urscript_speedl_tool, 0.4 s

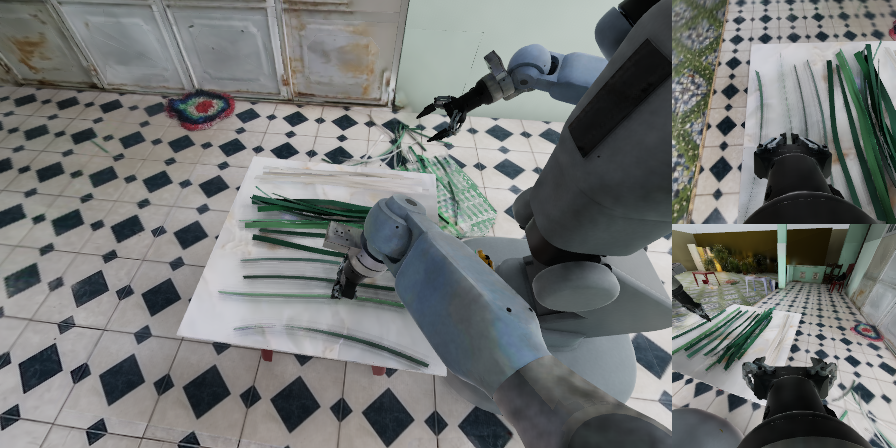R 245 581 768, -81 57 -11, -14 -1 99, 103. L -6 673 304, -33 94 6, 18 0 98, 13. Camera 722, 0 80 60, 100 0 0

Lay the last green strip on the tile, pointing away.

speedl(in_tool([0.000, 0.000, 0.000, 0.00, 0.00, 0.00]), a=5) # right
rq_move(0) # right
speedl(in_tool([0.040, -0.009, 0.013, 0.00, 0.00, 0.01]), a=5) # left
rq_move(222) # left
